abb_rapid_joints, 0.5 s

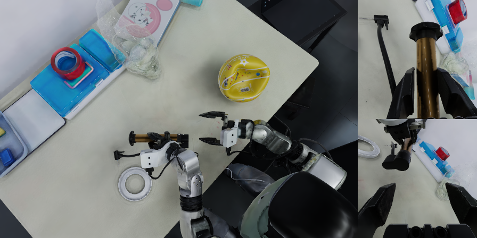R joints -4 -25 8 -32 -16 15 31, 300 -74 159, 79 57 -22, 57 -57 59, 73. L joints -42 12 -29 0 -80 -10 71, 397 64 148, 82 7 -57, 52 -52 68, 26. Camera 189 139 977, 21 -21 -95, -72 -70 -1
T_ROB_R: MoveAbsJ [-3.5,-24.8,8.2,-32.0,-16.2,15.3,30.9], vmax, fine, tool0;
T_ROB_R: g_MoveTo 72.8;
T_ROB_L: MoveAbsJ [-41.7,11.9,-28.9,-0.3,-80.2,-10.5,71.4], vmax, fine, tool0;
T_ROB_L: g_MoveTo 26.4;

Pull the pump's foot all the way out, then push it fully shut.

T_ROB_R: MoveAbsJ [-3.2,-21.5,15.0,-31.8,-21.4,16.6,27.3], vmax, fine, tool0;
T_ROB_R: g_MoveTo 73.2;
T_ROB_L: MoveAbsJ [-42.2,11.6,-28.8,-0.1,-79.3,-11.4,71.1], vmax, fine, tool0;
T_ROB_L: g_MoveTo 0.5;
